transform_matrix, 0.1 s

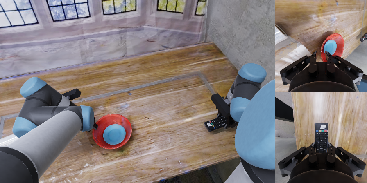R 427 -450 64, -1 0 -100, 100 5 -1, 44. L 557 102 69, -17 -48 -86, -29 -81 51, 32. Camera 110 30 793, 61 -18 -77, -29 -96 0
right matrix: -0.046 0.999 -0.015 0.427 0.999 0.046 -0.002 -0.450 -0.001 -0.015 -1.000 0.064; gripper: 0.044
left matrix: 0.942 -0.292 -0.166 0.557 -0.336 -0.812 -0.477 0.102 0.005 0.505 -0.863 0.069; gripper: 0.032

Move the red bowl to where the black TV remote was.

right matrix: -0.354 0.935 -0.008 0.417 0.935 0.354 -0.004 -0.484 -0.001 -0.009 -1.000 0.072; gripper: 0.004
left matrix: 0.940 -0.294 -0.173 0.553 -0.341 -0.811 -0.475 0.092 -0.001 0.506 -0.863 0.053
